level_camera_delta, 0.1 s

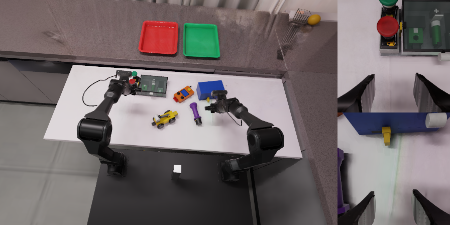R 291 902 495, -4 90 43, 100 0 8, 41. L -197 834 566, 3 85 52, 100 1 -8, 44. Camera 995, 2 89 46, 100 -2 0

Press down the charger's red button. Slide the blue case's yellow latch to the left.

R492498525495497499499 L510481528498502500499
